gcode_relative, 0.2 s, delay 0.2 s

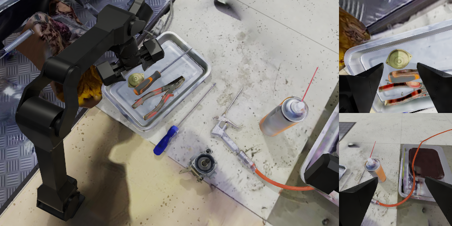R 356 -282 271, 76 0 -65, -1 -100 -2, 86. L 404 262 49, 1 0 -100, 85 -52 1, 61. Camera 149 0 749, 27 15 -95, 49 -87 0

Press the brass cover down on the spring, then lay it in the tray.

T2 G91 G1 X-1.2 Y0.1 Z-10.2 A0.0 B0.0 C0.0 S60.7
